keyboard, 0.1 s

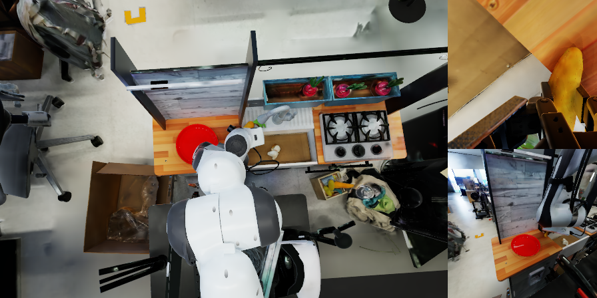R 90 1101 227, 14 94 32, -81 -7 58, 22. Camera 1118, 0 99 14, 100 0 0

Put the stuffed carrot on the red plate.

> a1 r1 s1 x22
